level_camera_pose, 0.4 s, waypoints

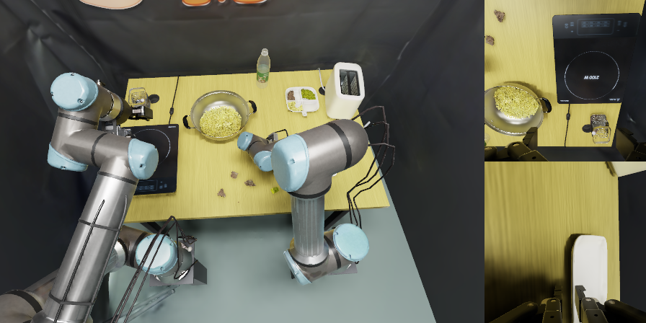R 256 1076 561, 81 58 1, 58 -81 0, 18. L -340 680 507, -2 89 45, -100 1 -5, 88. Camera 1096, 0 89 46, 100 0 0
R564769390581558501558419500018 L415670377498589545400501495088

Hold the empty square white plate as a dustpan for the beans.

R565769391581558501558419500018
